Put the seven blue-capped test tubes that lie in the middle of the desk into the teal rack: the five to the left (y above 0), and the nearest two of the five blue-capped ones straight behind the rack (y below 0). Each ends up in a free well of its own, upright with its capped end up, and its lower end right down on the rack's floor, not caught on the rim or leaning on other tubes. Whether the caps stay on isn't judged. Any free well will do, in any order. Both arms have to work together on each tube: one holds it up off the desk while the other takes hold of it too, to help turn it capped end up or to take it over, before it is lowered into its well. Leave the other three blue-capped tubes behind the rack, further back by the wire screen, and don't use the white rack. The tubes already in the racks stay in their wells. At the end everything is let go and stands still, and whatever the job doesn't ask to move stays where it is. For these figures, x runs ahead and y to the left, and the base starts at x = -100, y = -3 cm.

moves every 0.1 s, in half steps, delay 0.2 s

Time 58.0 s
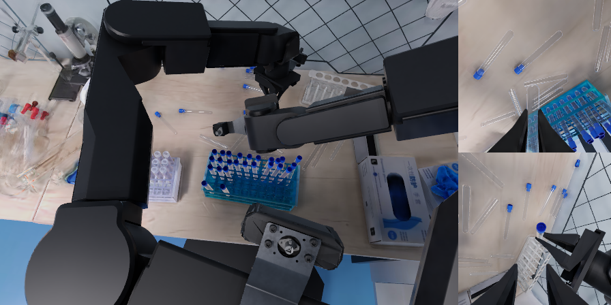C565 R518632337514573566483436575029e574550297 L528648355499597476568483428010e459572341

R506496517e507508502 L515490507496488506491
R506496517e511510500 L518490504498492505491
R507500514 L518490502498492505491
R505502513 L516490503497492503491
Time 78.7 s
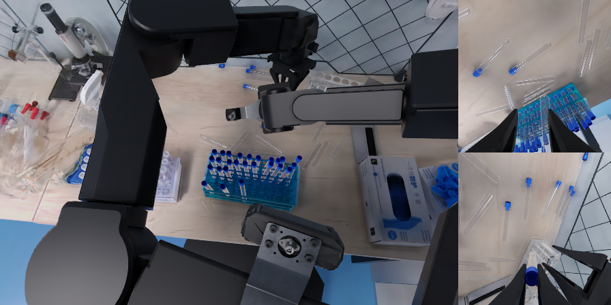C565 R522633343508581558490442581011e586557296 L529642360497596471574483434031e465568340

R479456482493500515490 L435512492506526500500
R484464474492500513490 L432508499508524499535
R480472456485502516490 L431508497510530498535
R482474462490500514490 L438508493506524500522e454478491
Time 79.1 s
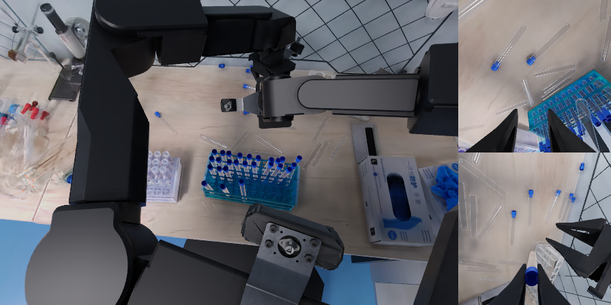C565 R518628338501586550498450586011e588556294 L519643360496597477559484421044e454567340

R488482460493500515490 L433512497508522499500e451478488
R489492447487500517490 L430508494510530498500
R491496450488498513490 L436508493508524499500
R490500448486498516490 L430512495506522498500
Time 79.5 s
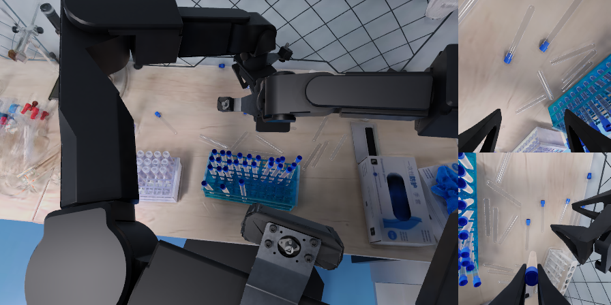C565 R516624330492590543505457590011e592556293 L507644359495599484542487410065e443565339

R487504441483500519490 L432512495509532497500
R492502450486500516490 L438508495506522498500
R490502448486500514490 L433510497506520498500
R485500442483500519490 L432510495509530497500
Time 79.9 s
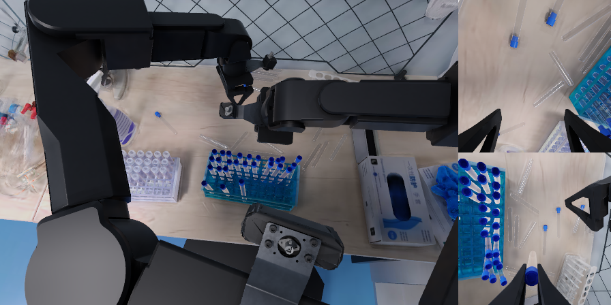C565 R514624322483592535510467594011e597558291 L494646358496599488527490404065e431565336

R490502448486498516490 L438508493506522498500
R494504447486500516490 L435510496506520498500e437518478
R488500443483500519490 L433510497509530497500e434524475
R491502446486498516490 L445512490504522494500
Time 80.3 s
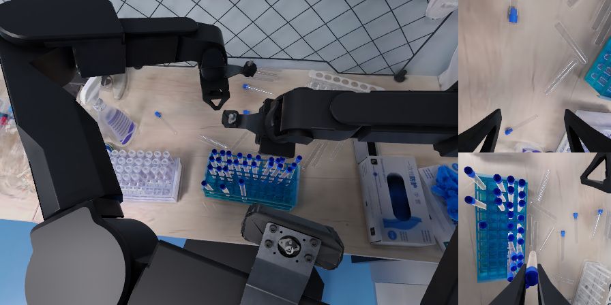C565 R512624314474593526515477596011e601562289 L483648359497600495507496400065e420566332

R492502448486500516490 L439516490503520497500
R489500440483500517490 L441514489507532495500
R492502448486498514490 L444512492505522496500
R494516460491498512490e516544498 L438512495505518496500
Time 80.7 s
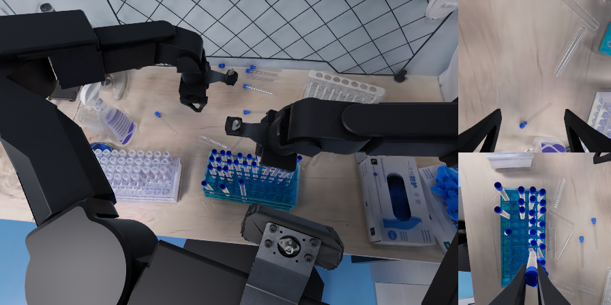C565 R510624304463591517519490598011e604567288 L471649358501600500486500401065e409569327

R492528465491500512490e511552502 L438514495507530495500e447526466
R492528467491498510490 L446512492505520496500e452526468
R497528486 L447520494504516494500
R501528504 L454518497505524496500
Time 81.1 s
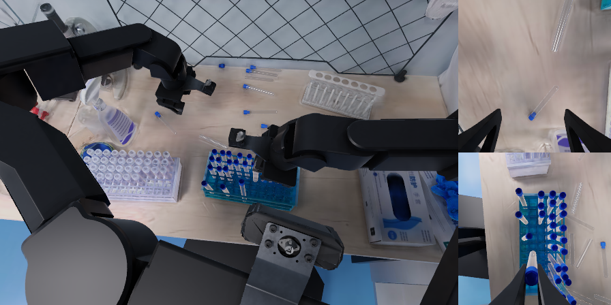C565 R508628298457589511519498598011e607573288 L459651357504600504472505404065e400571321

R502534506 L455518493503518497500
R503528509 L461516499504510499500
R503524509 L478518497503512497500
R503522508 L485524501504516499500
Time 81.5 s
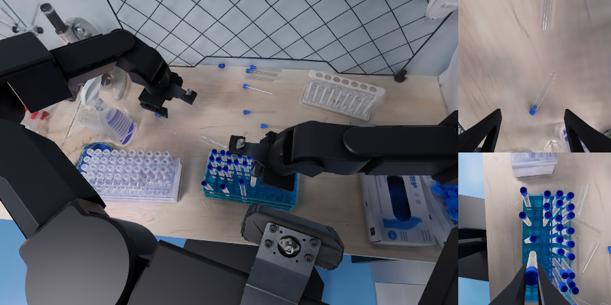C565 R508632299456589511518497598011e607577289 L452653357508599507459510409065e394574316

R503522508 L490526495502516499500
R502518506 L490522497502512499500
R502516506 L492518495501512497500
R501514504 L494514496502510499500
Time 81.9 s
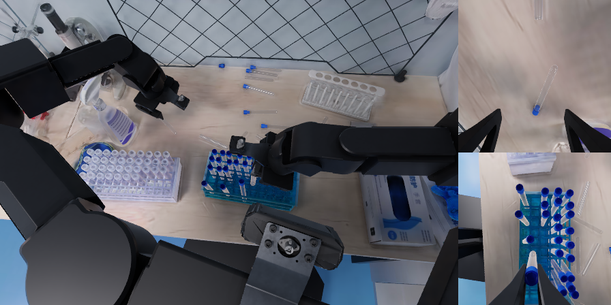C565 R508634300456589511518497598011e607578289 L450656358511599509450513414065e392576315

R501514504 L497514492502510499500
R501516504 L499518496504516499500
R501514504 L501518491500512500500
R501512502 L499512492
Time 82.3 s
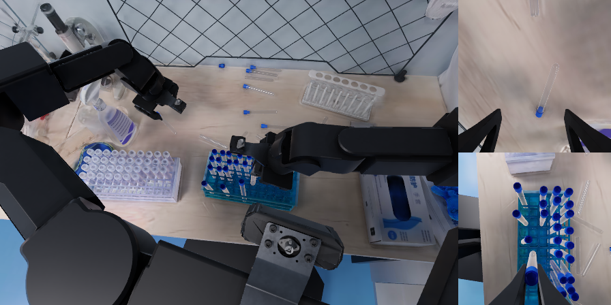C565 R508636300456589511518497598011e607579289 L449659358514598510443517419065e391578314

R501508502 L500506494
R501508502 L501506496
R500508500 L501506496
R500508500 L501506496
R500506500 L501504496
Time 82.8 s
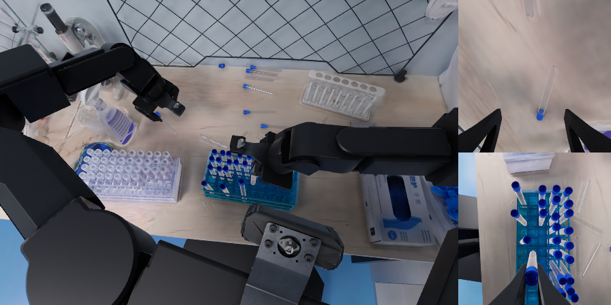C565 R508636301456589511518497598011e607580289 L449659358514599510442516420065e391578314

hold
hold
hold
hold
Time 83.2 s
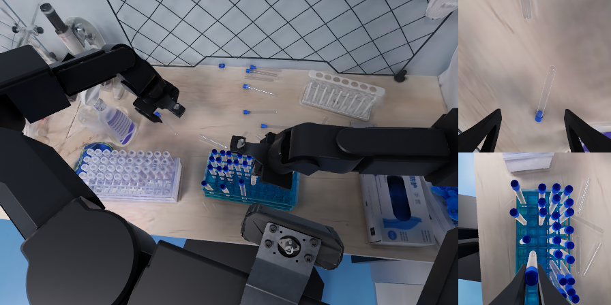C565 R509637301456589510519498598011e607580289 L449660357513599510441516420065e391579314

R502506499 L499508498498504501470
R504510499499500498490 L497514497495510504470
R504522499 L497530491492514507482
R504530501 L500542494490516508500
R504542499 L498552490486516509500
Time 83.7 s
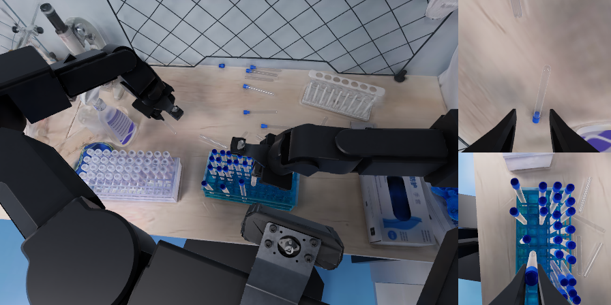C565 R509639301457589511518497598011e607582289 L448662356512599507436513424033e392580315

R504546499 L494552496489512510500
R504532499 L492536496493506509500
R504528501 L492530496494504506500
R503524503 L494528500495502504500
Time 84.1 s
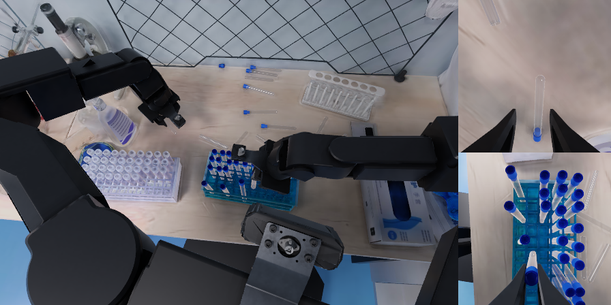C565 R509647301457590510518498598011e606586290 L449670354507600499428505431034e396582320

R504530499 L493532498496502506500
R502522499 L495526498496502506500
R503516501 L496520501
R501514502 L495520504
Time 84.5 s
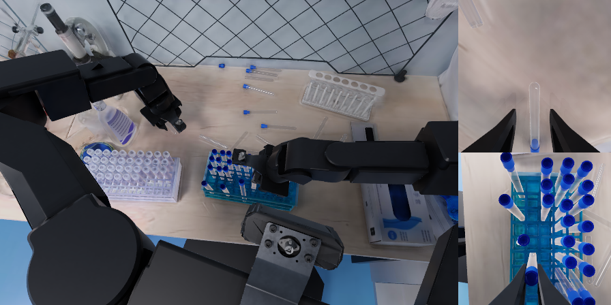C565 R509651301457590510518498598011e606589290 L448674354505600497426501433034e398583321

R502516499e501522497 L494520500
R502516499e501522497 L492520501
R500512500 L494518502
R502506506 L494518502
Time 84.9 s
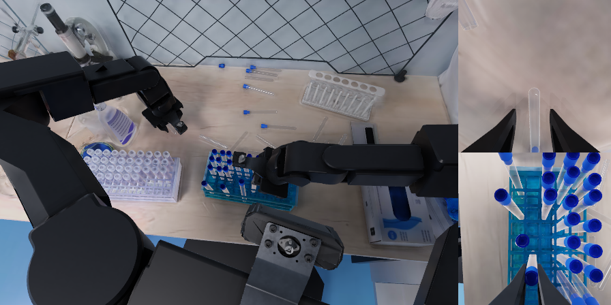C565 R509655300457590509518498598011e606591290 L448676354505600497425501433034e399584322

R504502505 L494514500
R503502501 L494510502
R503502501 L494508502
L494508502
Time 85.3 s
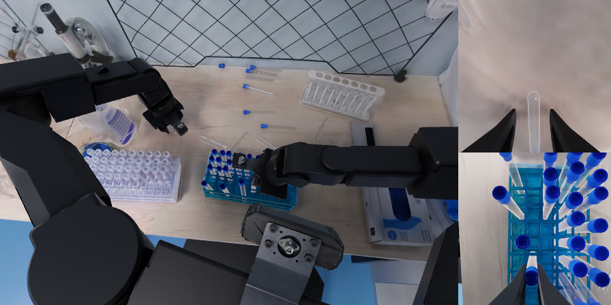C565 R509655301457590510518498598011e606593290 L448678354504600497425501433034e400585322

L494506502
L494506502
L496504501
hold
hold
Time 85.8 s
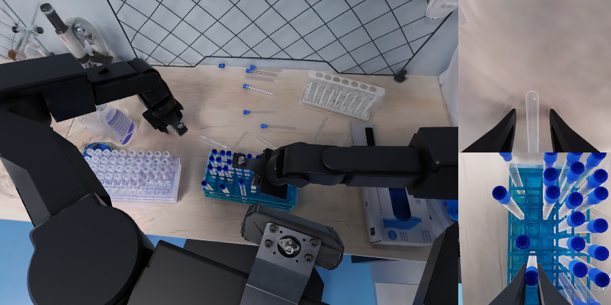C565 R509655301457590510518498598011e606593290 L448678354504600496426500433034e400585323

hold
hold
hold
R501502502499500498520 L501500502500500500465
R500502500499500498520 L501500502500500500465
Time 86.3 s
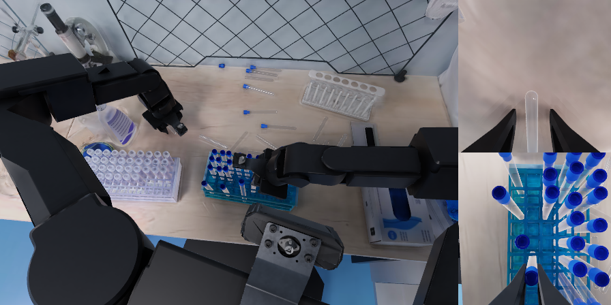C565 R509655301456589510518498598011e606593290 L448678354503600496426500433034e400585323

R501500502500500500517 L501500502502500499479
L500500500500500500490
L499500498499500498490
L500500500500500500490
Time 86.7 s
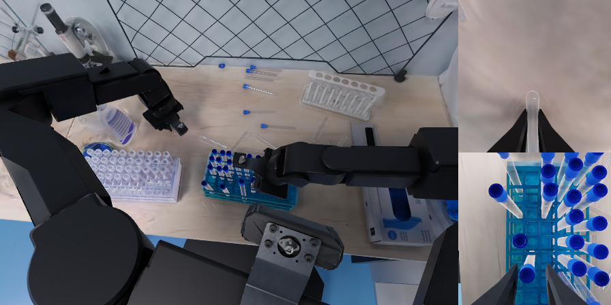C565 R510656301457590510518498598029e606593290 L448678354504600496426500433010e400585323

hold
R500492500 L499490498500490500490
R500488500 L499480498499482503490
R499472503 L498452505497472503490
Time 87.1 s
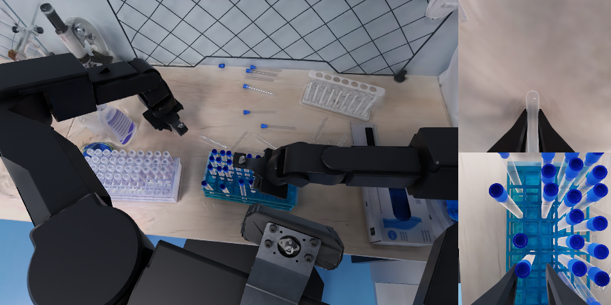C565 R510656301457590510518498598029e606593290 L448678354503600496428500431010e400584323

R498458507 L497426516499462503490
R499448520513498495500 L509414531506462504490
R498448524520496491500 L517422524504462505490
R494454525527492486500 L536448517500464506490
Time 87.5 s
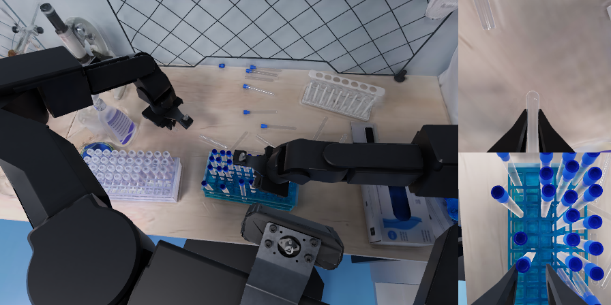C565 R511652303459591510520498598029e605589290 L450667353502600493445495416010e400581323

R489458529532488482500 L553462517498466507490
R489466527531488480500 L569474515498470507490
R492474531529490481500e466468519 L572478517498468507490
R494486513517492488500e481486511 L543486508499482503490
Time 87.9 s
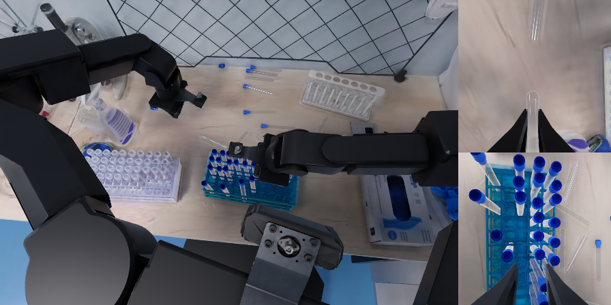C565 R511645310470591527516476596029e602582293 L459659355499600491471491405010e404574325

R493488515517492489500 L545488507499484504490e522506515
R496484531526492484500 L555484510498470507490e528508518
R492486520519492487500 L558488502497484499490
R491486522519494487500 L560488502497486499490
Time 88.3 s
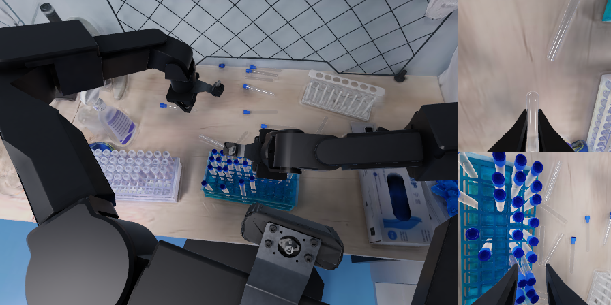C565 R512643315478589539508462592029e598578295 L468656357496599489492489401010e411573329

R500486534525494480500 L562484507498470501490
R497486527518494485500 L551488505500484500490
R493484528519494487500 L561484504498486501490
R500484536526496482500 L565478510499470503490
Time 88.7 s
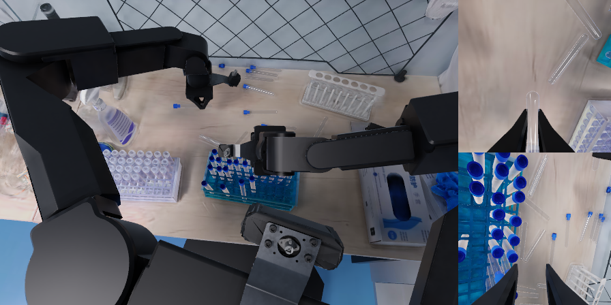C565 R512641319485585550501450587029e593574297 L478655358496599487506487401010e418573333

R495488527519496487500 L557480509500484500490
R492486526519494487500e460458508 L562476507499484498490
R500486536526494482500e455454510 L563474516498468501490e552478513
R498484529520494484500 L552476515502482499490e546476511
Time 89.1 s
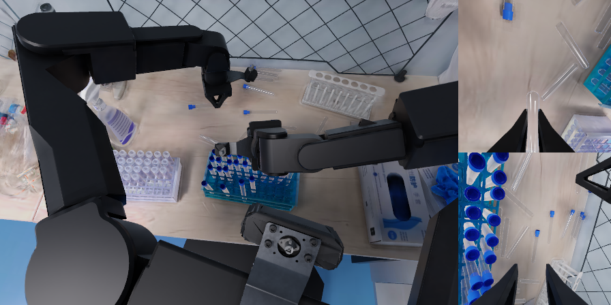C565 R513640324491580560495440580029e588569299 L487654358496599483524485404010e426571336

R494488525518496485500 L556476514503484503490
R500486536526496482500 L554482515499468504490
R495486527519496487500 L546488509499480503490
R497486527519496487500 L558482507498482501490
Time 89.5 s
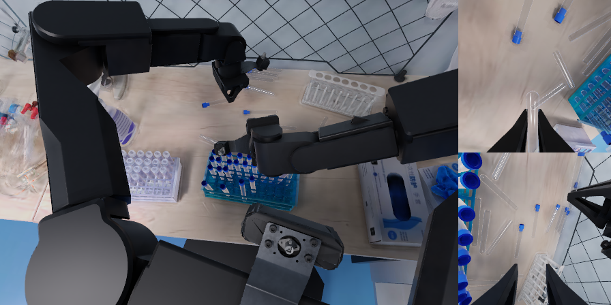C565 R513638330498570571485429569029e583565300 L498650361497598482543485411010e435569338

R503484537527494482500 L562476514499468503490
R498488529518496485500 L554478514502482499490
R499492526518496485500 L564476507499484498490
R504490535526496482500 L562474514498468501490e556486503
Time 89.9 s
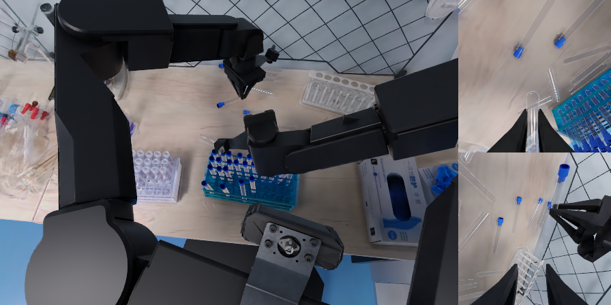C565 R513636336501560580476423559029e578563301 L508649361496598481555486418010e444568340

R501494527518496485500e491510505 L556478514502480499490e549488501
R499494522512496491500e503516503 L553476511503486501490
R499494522510498498500 L543480512500478500490
R507500519508500497500 L547480513499480498490
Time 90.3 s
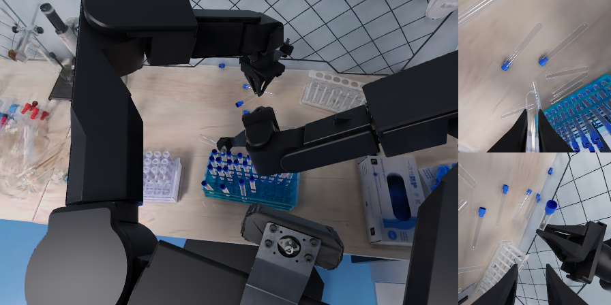C565 R515635340504549587466419548029e575563302 L516646362497598479568486428010e454567340

R504500516505500496500 L544482503499488498490
R504504511e517524500 L536484506499486498490
R504504511e522528501 L530486506497484499490
R502502510500502506500 L529486504497484499490
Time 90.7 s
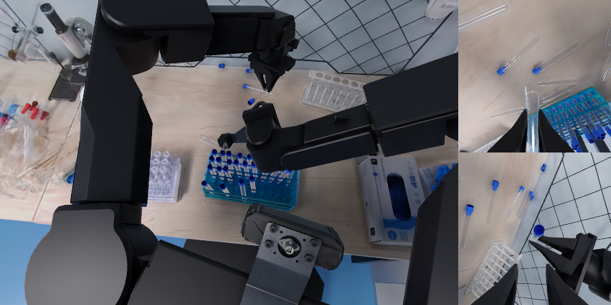C565 R516635343506546589462419544029e576564302 L522645364498598478577487437010e460567340

R500496511 L528488501499486498490e513514502
R497494510 L526490501499488498490e510516503
R498494507 L521498499499494496490
R498496507e515516499 L518502498497490499490
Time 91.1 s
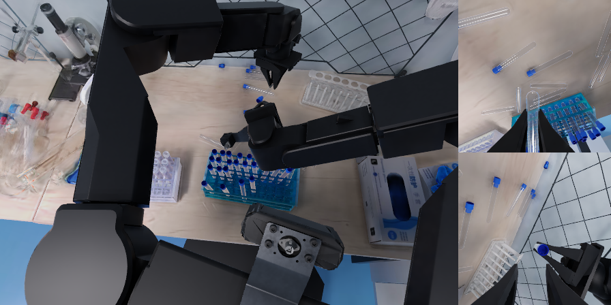C565 R517636344506546588464418545029e579567302 L526642365500598478583488446010e463567340

R499496509e515518499 L521496499496484499490
R498500507 L520496497497490497490
R498496505 L516498496
R495494504 L509500495
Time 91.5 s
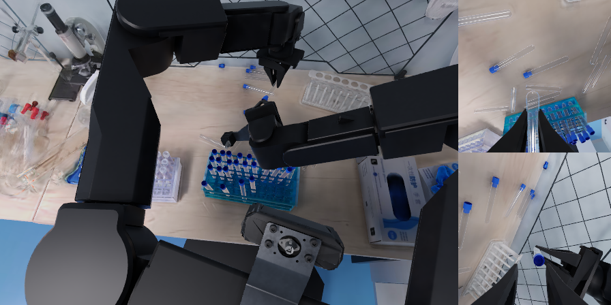C565 R517637345506546588464419545029e580569302 L528642365500597477587489452010e464568340

R495494504 L507500495
R497498503 L509500495
L505502496
L504502499
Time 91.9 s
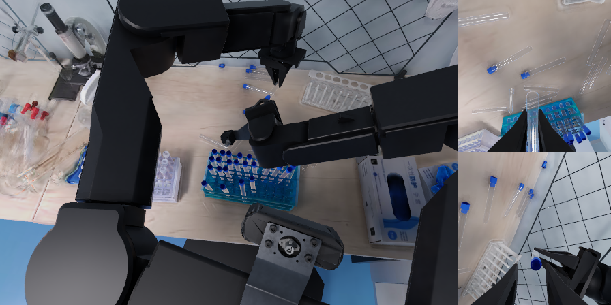C565 R517636346506546589464418545029e580569302 L529642365501597477587488452010e465568340

hold
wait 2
R502502506
R505502513
R511506524
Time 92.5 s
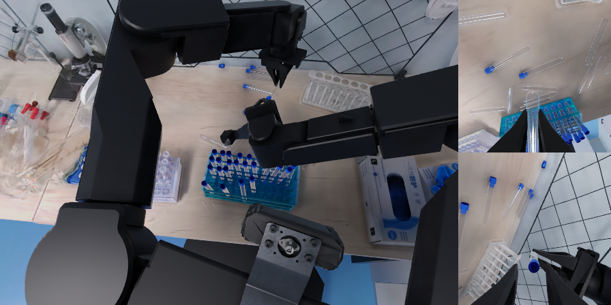C565 R517636346505546589465418545029e580569302 L529642365502597477587487453010e465568340

R518508532
R521508529e518518498
R521508522e518522498
R514508514
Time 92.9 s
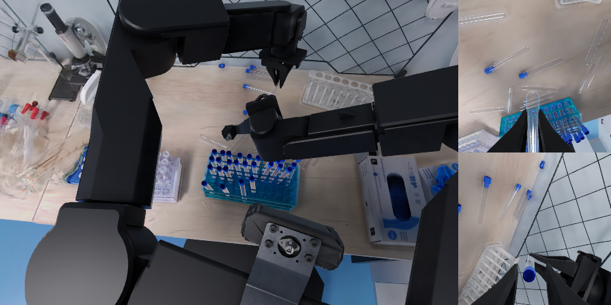C565 R519636351505545589463418544029e581570302 L529642365502597477587487453010e465568340

R506502511
R502498506502502499471
R503500501502502499471
R500500500500500500485
